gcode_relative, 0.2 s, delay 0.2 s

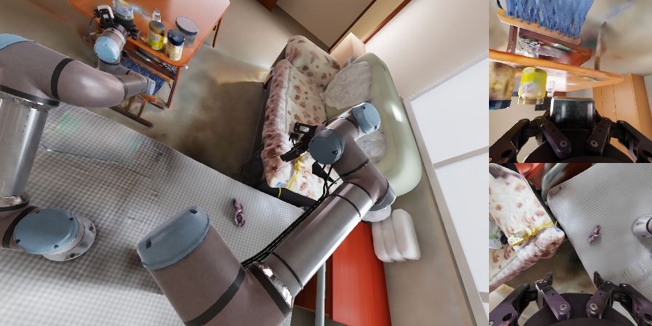R 480 -326 307, 20 4 -98, -86 49 -15, 87. L 884 555 85, 92 34 -21, -35 94 0, 85. Camera -6 -12 801, 55 -25 -79, 26 -85 45

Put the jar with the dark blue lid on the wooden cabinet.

T1 G91 G1 X17.6 Y-0.1 Z-7.1 A-0.8 B2.6 C9.1 S87.2
T2 G91 G1 X0.0 Y0.0 Z0.0 A0.0 B0.0 C0.0 S44.9
